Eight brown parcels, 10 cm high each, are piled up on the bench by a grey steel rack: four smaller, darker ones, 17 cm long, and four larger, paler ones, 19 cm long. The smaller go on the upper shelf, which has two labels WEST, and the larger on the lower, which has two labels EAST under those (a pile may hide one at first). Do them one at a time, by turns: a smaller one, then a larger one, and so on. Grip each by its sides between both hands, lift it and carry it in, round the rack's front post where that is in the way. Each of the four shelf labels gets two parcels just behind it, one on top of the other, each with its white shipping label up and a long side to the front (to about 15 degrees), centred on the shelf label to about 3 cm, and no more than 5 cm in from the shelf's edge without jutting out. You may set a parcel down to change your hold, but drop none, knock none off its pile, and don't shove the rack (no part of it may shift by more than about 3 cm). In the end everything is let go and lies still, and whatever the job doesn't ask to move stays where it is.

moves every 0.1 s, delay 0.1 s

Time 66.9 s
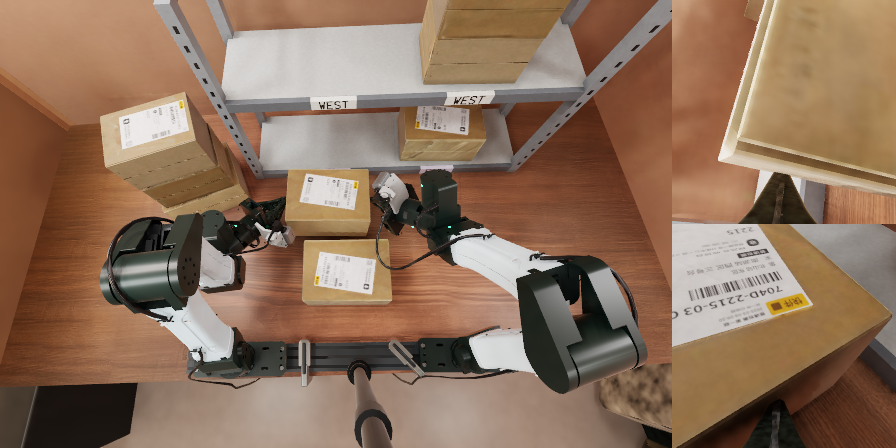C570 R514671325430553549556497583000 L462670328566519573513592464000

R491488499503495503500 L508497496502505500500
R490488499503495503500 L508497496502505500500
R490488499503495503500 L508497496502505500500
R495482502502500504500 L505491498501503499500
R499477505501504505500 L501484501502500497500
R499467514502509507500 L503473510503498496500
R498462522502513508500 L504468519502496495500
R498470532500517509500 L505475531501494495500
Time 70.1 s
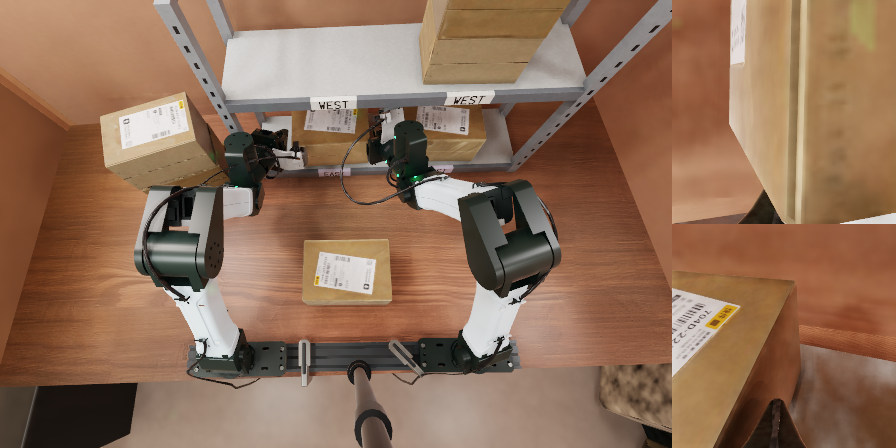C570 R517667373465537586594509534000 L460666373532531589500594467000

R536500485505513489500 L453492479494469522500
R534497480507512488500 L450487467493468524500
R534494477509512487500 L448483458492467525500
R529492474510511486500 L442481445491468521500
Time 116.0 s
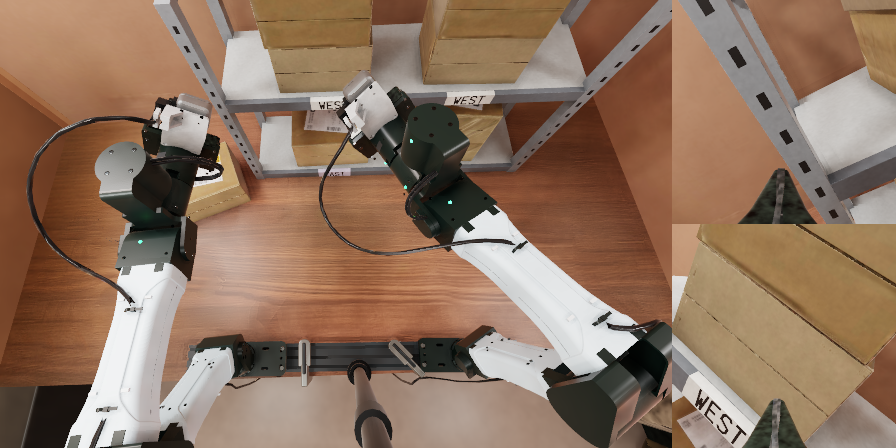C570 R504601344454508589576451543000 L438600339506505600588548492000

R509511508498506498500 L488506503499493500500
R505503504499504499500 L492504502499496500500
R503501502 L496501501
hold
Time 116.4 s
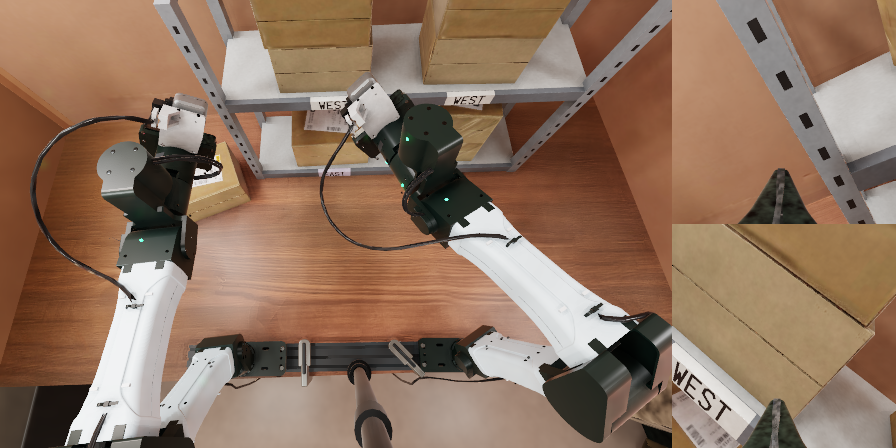C570 R507605346461512591577450540000 L434602339499506600588548498000

hold
R499498500
R499498500
R499498500
R499498500
R499498499
R499497499
R499497499
R491502497501497498500 L495508500499502502500
R482508495502495496500 L490517500498503505500
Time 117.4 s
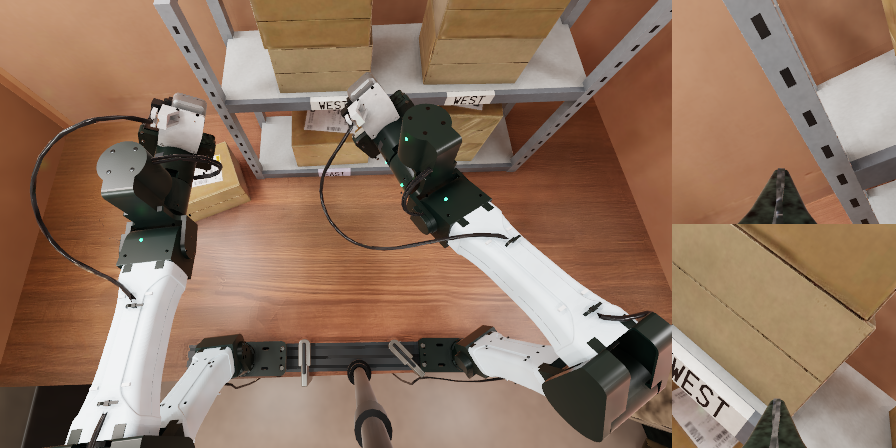C570 R507606346462512591577450539000 L433602339498507600588548498000

R474518494504492492500 L483527500498505509500
R465527492505490488500 L480533500497508512500
R458541490505488483500 L475537499497511516500
R452549490505486480500 L473540498498513518500
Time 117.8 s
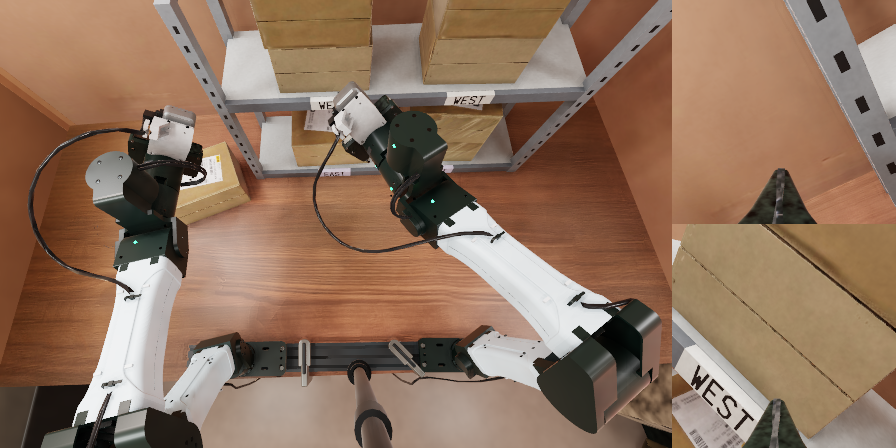C570 R500609346457510590572443541000 L424609340498507600583555498000

R444554489507484478500 L469548496498515520500
R439557489509482477500 L466555494496517521500
R434557489511481477500 L464558492496517521500
R432557490512481478500 L464556490498517521500
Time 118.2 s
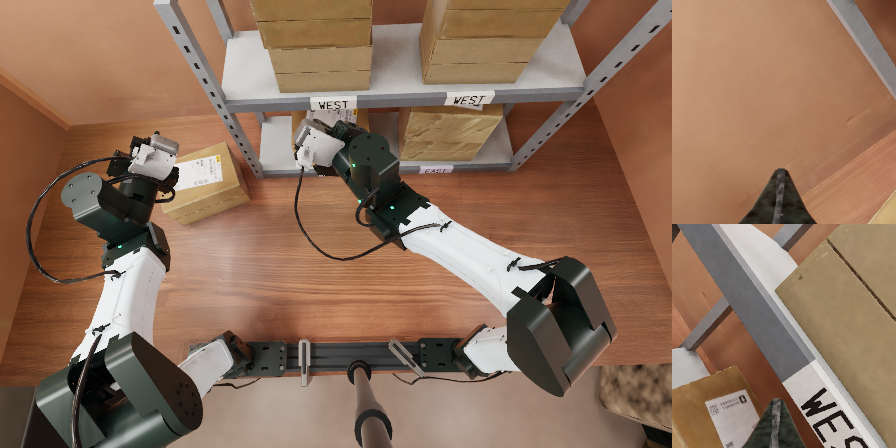C570 R483625345446513583553428545000 L406624339502509600571570492000

R432556490514482479500 L465553489500517520500
R431551492515482481500 L464553489501516520500
R433546493518482484500 L467552490503516521500
R434545495520483486500 L467549491506516522500
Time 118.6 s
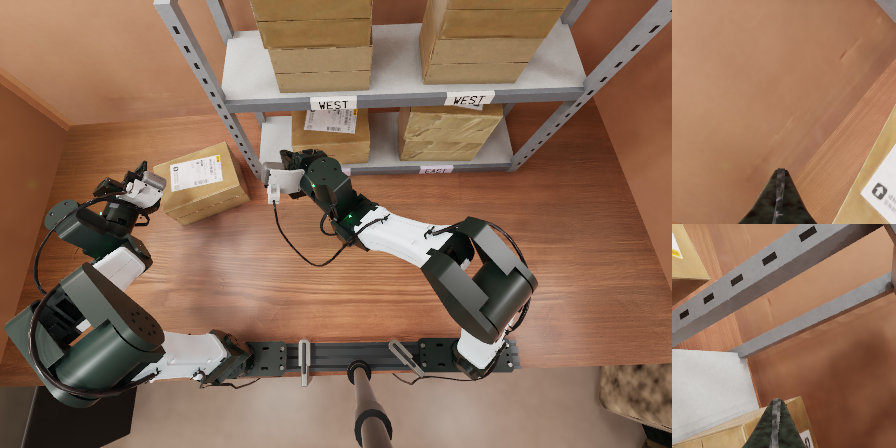C570 R463647343436518574527414544000 L389644335509513599556582484000

R443541497519486488500 L475543493508516522500
R451537499518488489500 L482540495508515521500
R466528500515491491500 L493529497507513518500
R477524500512493493500 L498521499506511515500
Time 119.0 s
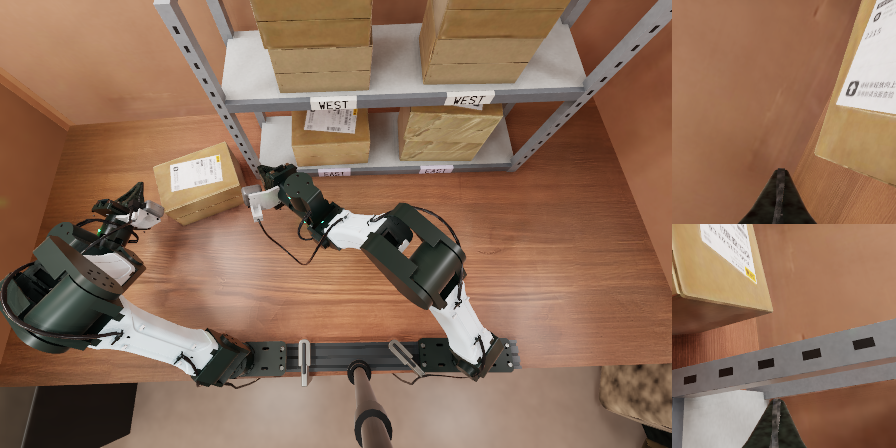C570 R447664345428515568510406532000 L378660333517510598536592485000

R485512498509495496500 L502509500504509510500
R489503496506496498500 L502502501503506506500
R490495496504497500500 L502497501502504503500
R490491496503497501500 L502498501501503501500
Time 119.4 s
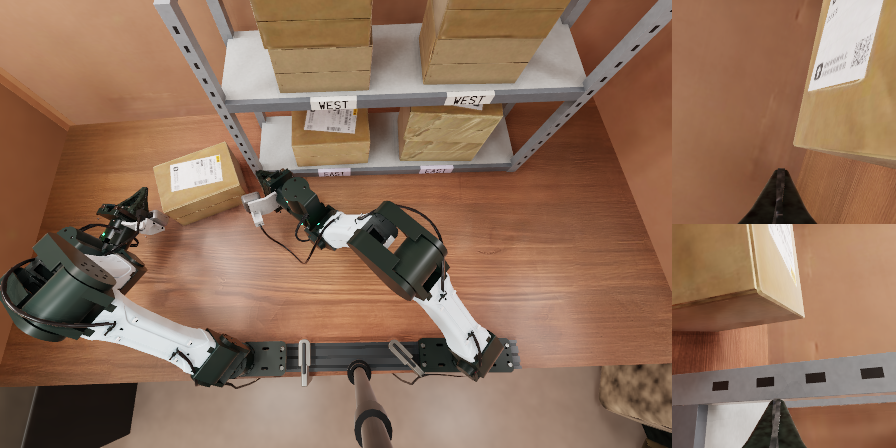C570 R444671345428516567504404526000 L377664332522508597526596486000

R491492496503497502500
R491493495502497502500 L501498501
R492496495501497501500
R495499496
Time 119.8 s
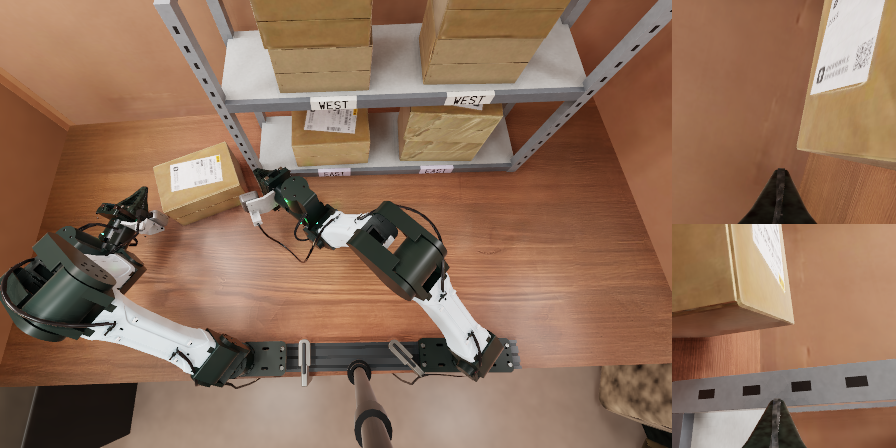C570 R443669345426513566504403524000 L378664333524508597524596486000

R498501498
hold
hold
hold
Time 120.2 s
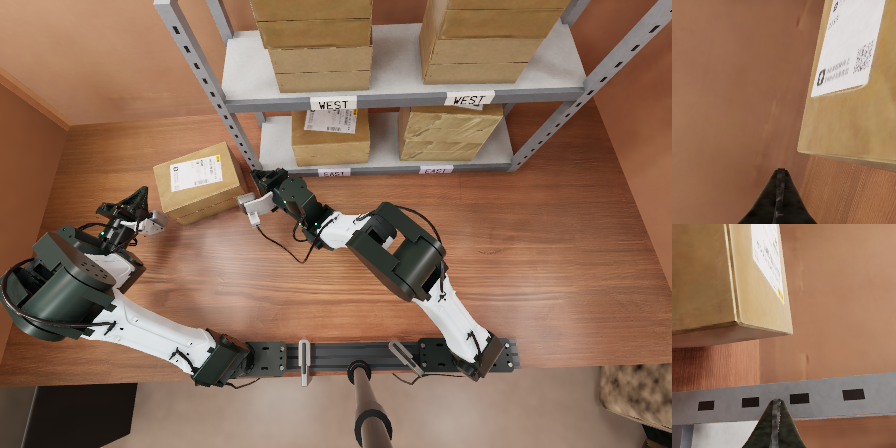C570 R442669344425513565504403524000 L378664333525508597524596486000

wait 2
R499504501503499499500 L498507501502501504500
R497508503505497498500 L497514502503503507500
R493516504509495496500 L497525503505504511500
R490521505511493495500 L498531503507506515500
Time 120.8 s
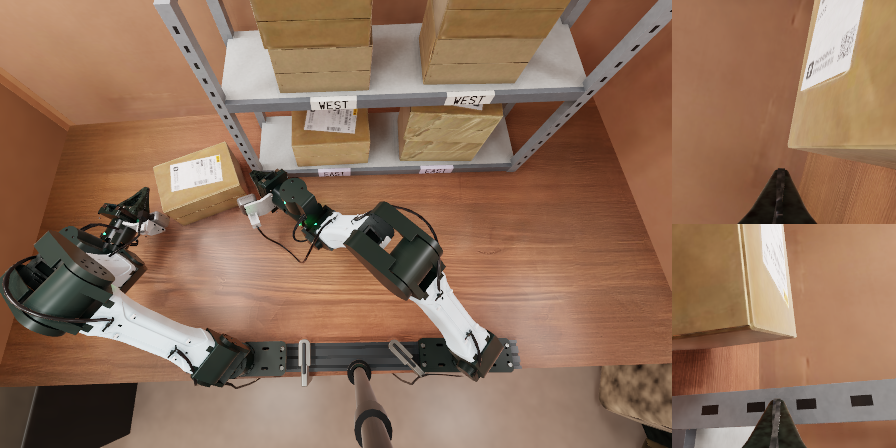C570 R441670344424511564503402521000 L377667333526507596521597487000

R485519508512496496500 L500529504506506515500
R482513512512499498500 L503523504506505513500
R485504515510503500500 L503511504506504512500
R489498516508506501500 L504506505504503508500
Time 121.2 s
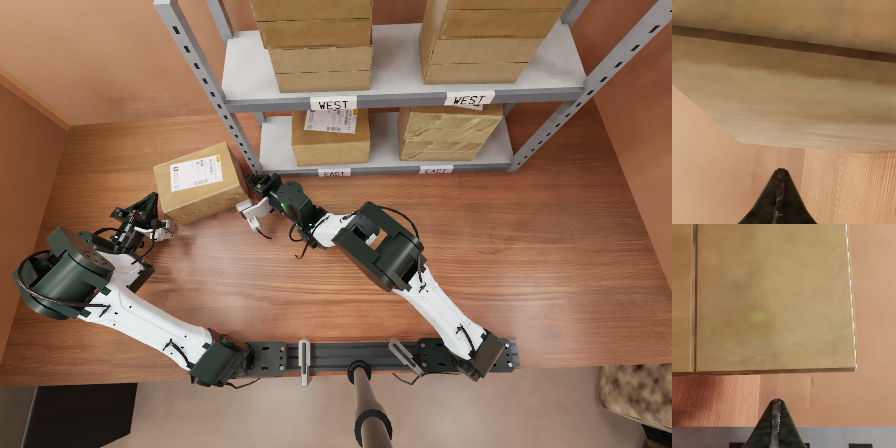C570 R435678347421507561499401510000 L376677335530505595507599493000

R492496513506507502500 L508503505502503506500
R493497511504507502500 L511502505502503505500
R493500505502506501500 L516501506502502503500
R492501501501505500500 L522501507
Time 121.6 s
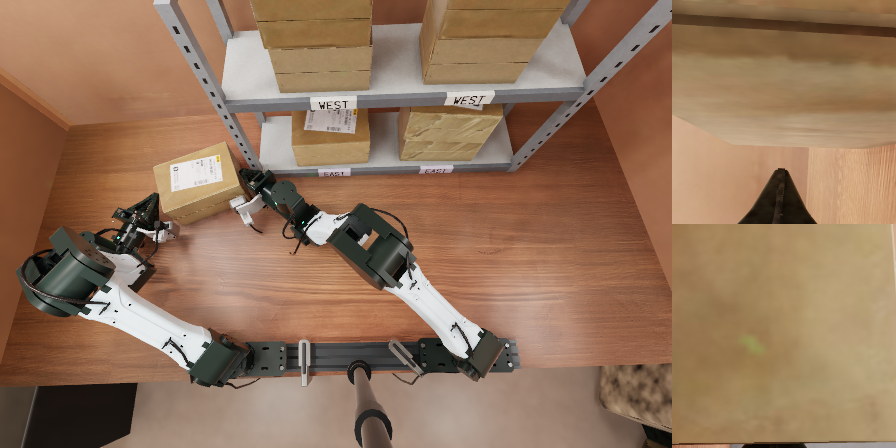C570 R431677350423502564501400504000 L376678335530504595501600495000

R482499484501497500500 L533504505499508498500
R471496468501489500500 L541507502497513495500
R473476467501488502500 L535494500498512497500
R476456467502487505500 L532481500499511498500
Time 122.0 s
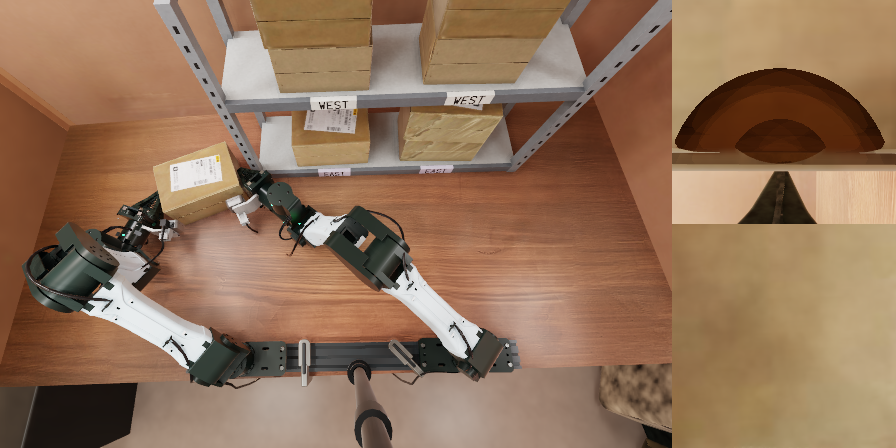C570 R430677351425501566502400503000 L379677336533503595499600497000

R478447463501486507500 L531470495500511498500
R480438458500485509500 L530460490502511500500
R483429447500483511500 L532453480502511499500
R485424438499482513500 L534451471502511498500
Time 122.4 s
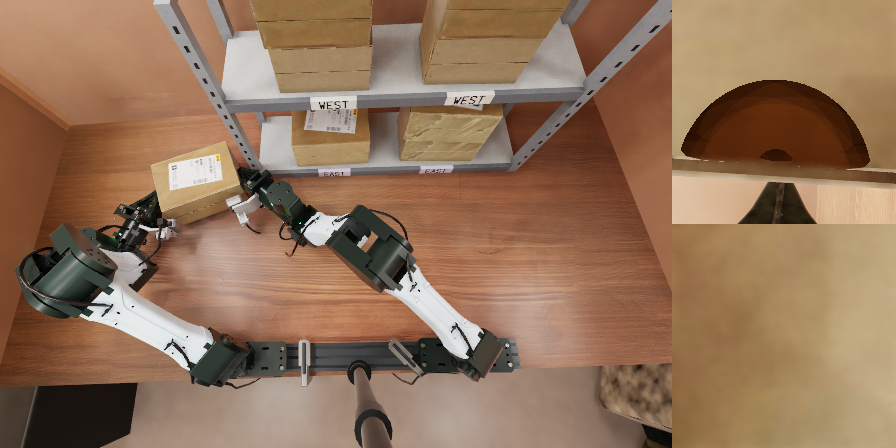C570 R431674349425502566502400505000 L380672335532504595501600495000

R492424427499481515500 L541452460502511497500
R499427421498481515500 L548455453502512497500
R508434423497482514500 L557460455501513496500
R514440428497483513500 L562465459500515496500
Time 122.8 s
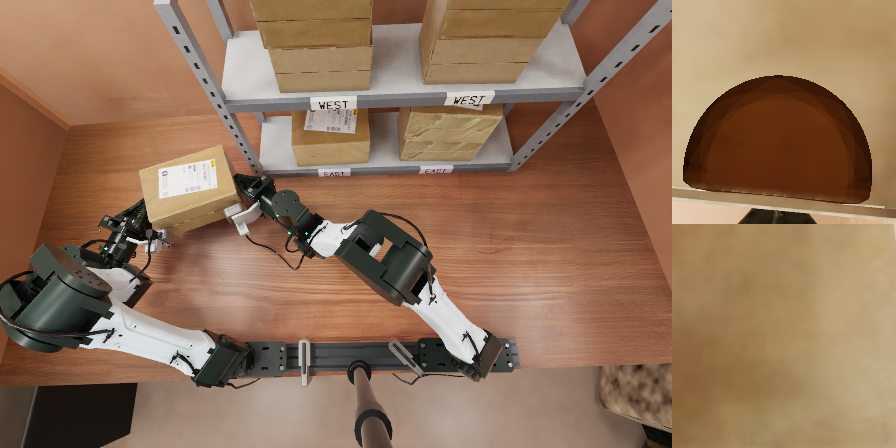C570 R435661336421497561510401508000 L385658322529502596503600498000

R523446439497485512500 L571470469500517496500
R529452447498487510500 L577474475500518496500
R538457455498488509500 L584479482499519494500
R546459463499490509500 L591482488498519493500
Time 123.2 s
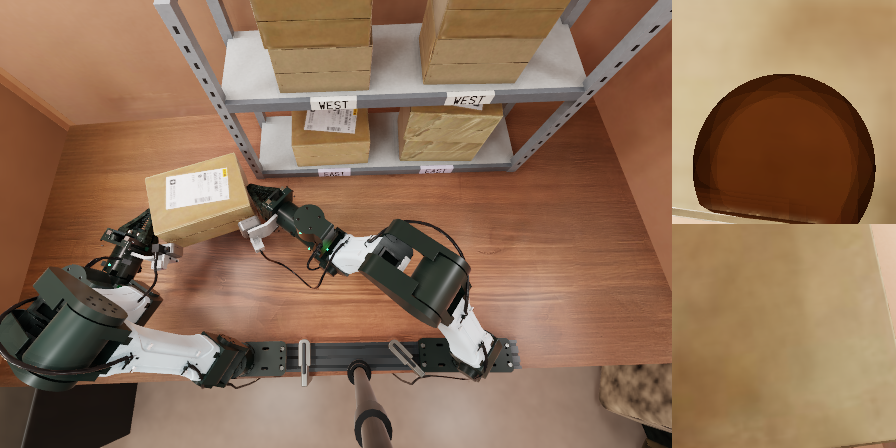C570 R448652326421494561517402512000 L398649313531499595504600500000

R550462470500491508500 L594485496498519493500
R550465472501492508500 L593486500498518495500
R544469475501491506500 L587489505498517496500
R538473476502491505500 L581490507500515498500
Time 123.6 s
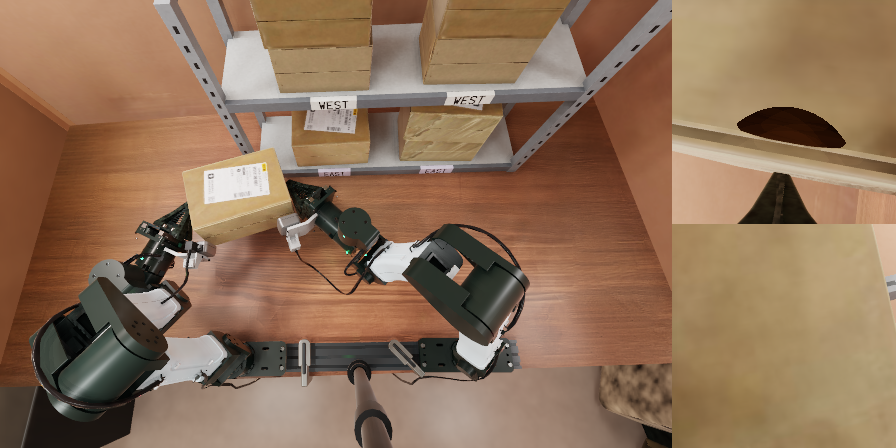C570 R471646326427493568522403513000 L421644314541498591510599498000

R526476477502489504500 L569491509501513499500
R518479477503488504500 L560492508501512498500
R504481476503485503500 L548493505501511499500
R496483475503484503500 L541494503501510499500
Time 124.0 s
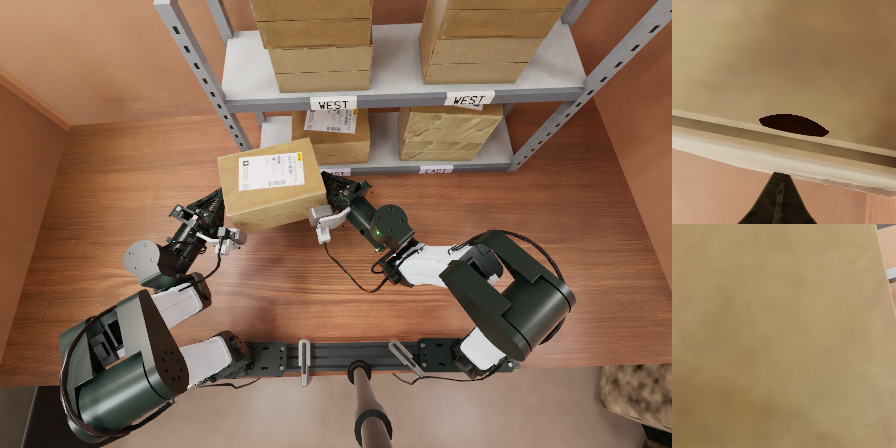C570 R488644329433492574524403511000 L437642320546498589511599497000

R490484478502487503500 L523493503502505499500
R489486481502490503500 L509492504503501500500
R487486480502489504500 L508493501502502500500
R487486480502490504500 L510492500502504500500
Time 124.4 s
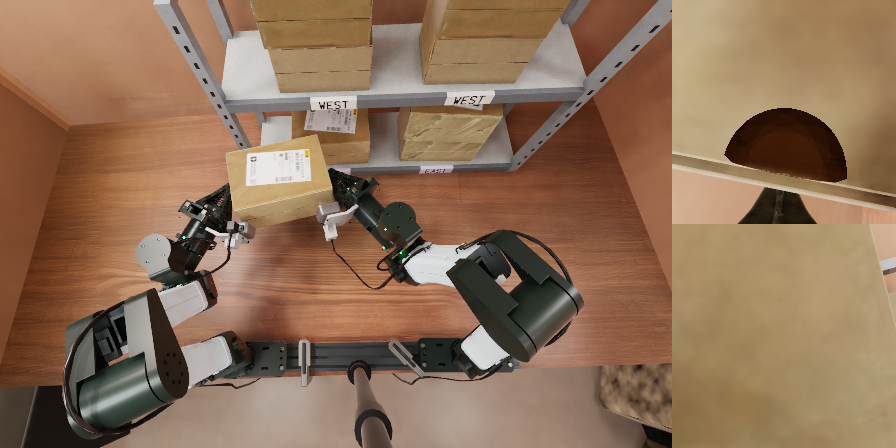C570 R490644330434492574524403511000 L439642323543498590512599496000

R488486481502490503500 L512492499503505500500
R488487482502491503500 L513492498503505500500
R488487482502491503500 L513492498503505500500
R489487482502491503500 L513492497502506500500
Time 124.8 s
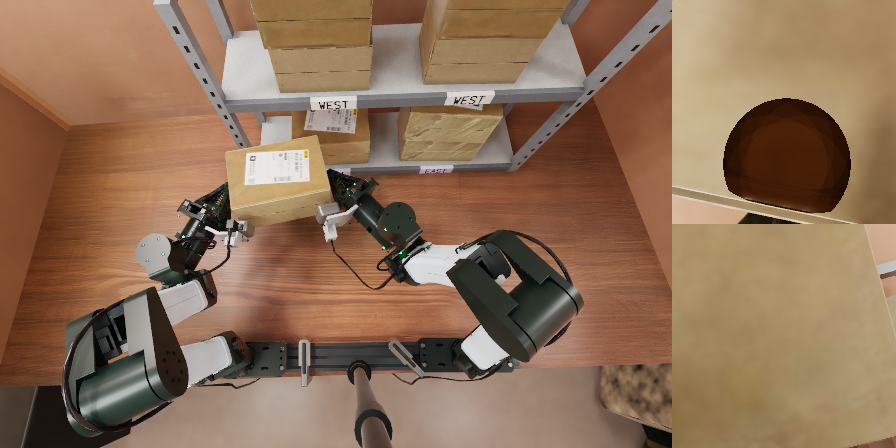C570 R490644330433492574524404511000 L438642323542498591513599497000

R490487483502491503500 L513493497502506501500
R490490484502492502500 L513494496502506501500
R493495489501494501500 L511495496502505501500
R495499491500496501500 L509496497501505501500
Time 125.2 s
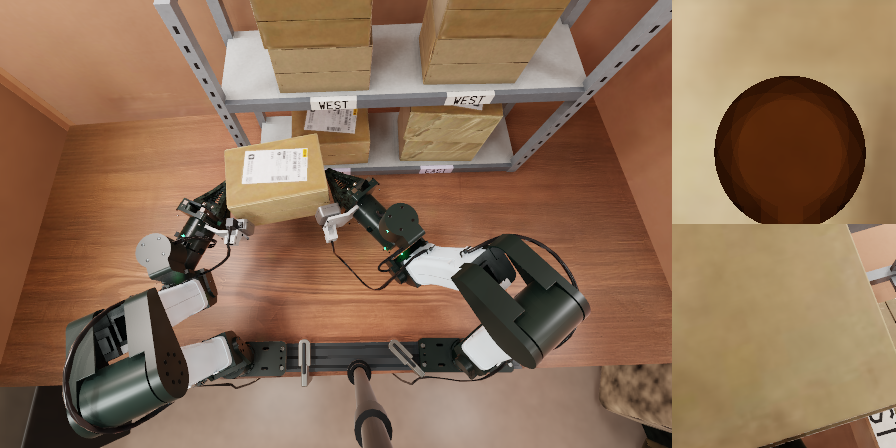C570 R490640328432489572526404510000 L438641324541497591513599498000

R495500492500496500500 L510497496501505501500
R495500492500496500500 L510496496501505501500
R495501493500496500500 L510496496501505501500
R495501493500496500500 L510496496501505501500
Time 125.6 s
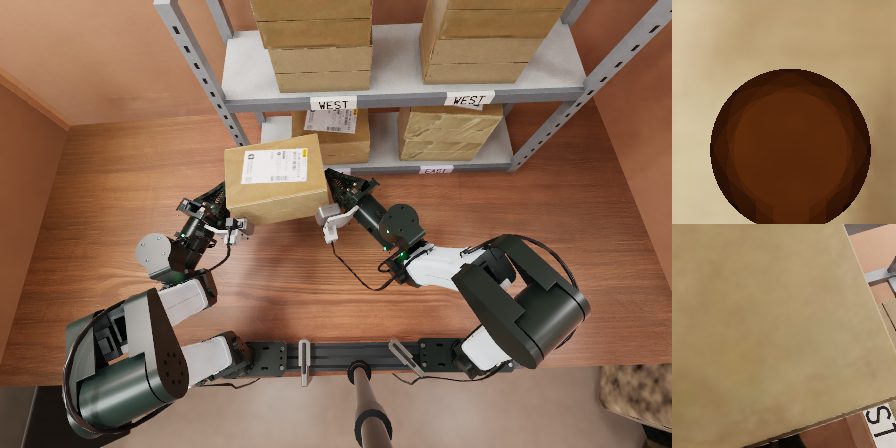C570 R490640328431488572527404510000 L438641324540497591513599498000

R495501493500496499500 L510497496501506501500
R495502493499496499500 L510497496502506501500
R496502493500496499500 L510497497501505501500
R496503495499497499500 L510498497501505501500
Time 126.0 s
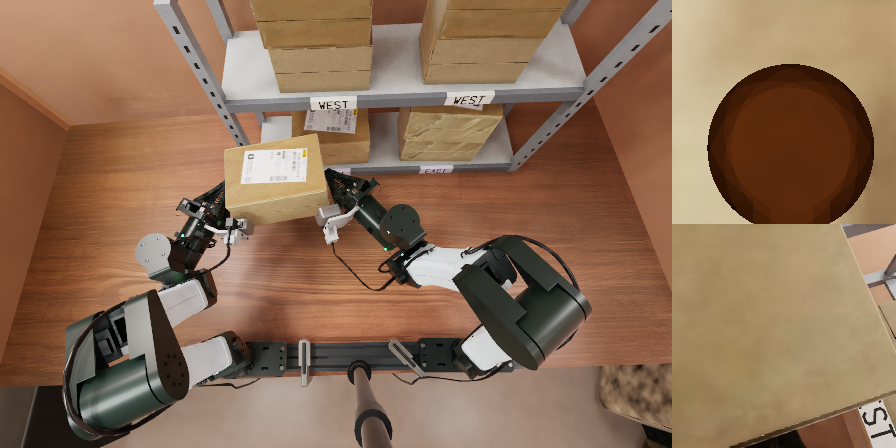C570 R490639327431487571527404509000 L438641324540497591513599498000

R495504495499497499500 L509499497501505500500
R495503496499497499500 L509498497501505500500
R495503496499497499500 L509500497500505500500
R495503496499497499500 L509501497499505500500
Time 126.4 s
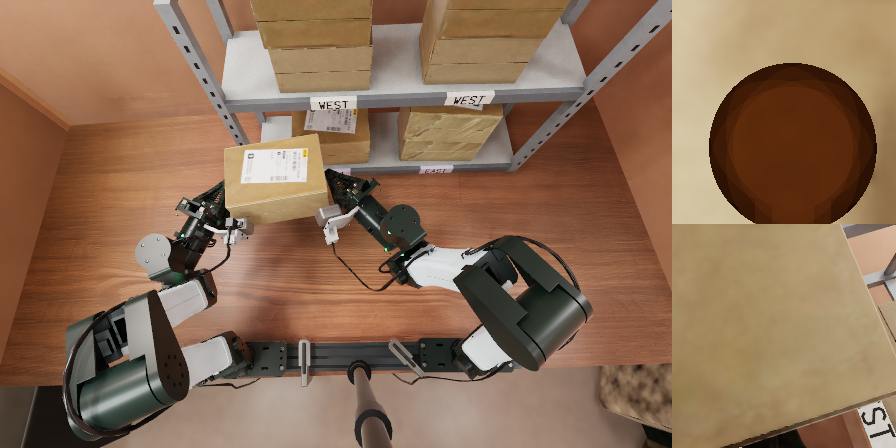C570 R490639327431487571527404510000 L438640324540496591512599499000

R495503496499497499500 L509501497500505500500
R495503496499497499500 L509500497500505500500
R495503496500497499500 L509500497500505500500
R495503496500497499500 L509501497500505500500
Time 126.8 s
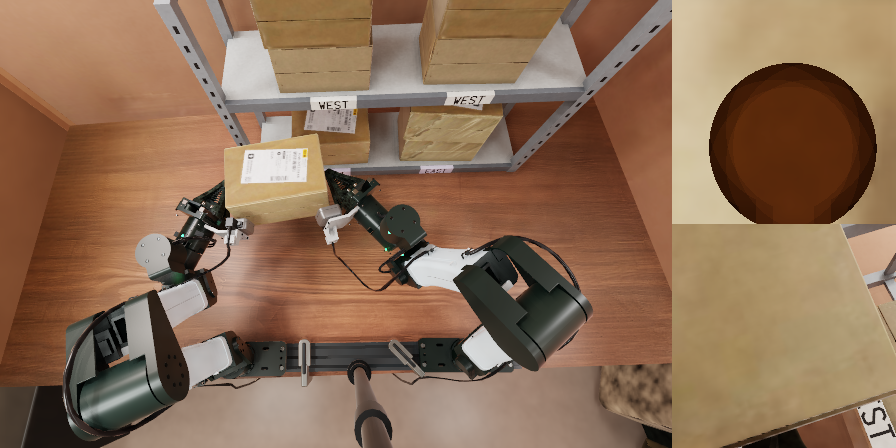C570 R490639327431487571527404510000 L438640324540496591513599499000

R495504496499497499500 L509501497500505500500
R505502503499499500500 L511500501500506499500
R515500510499501501500 L512500506500507498500
R523498516500503501500 L521499515499509497500
R528496519500505501500 L527500523498509496500
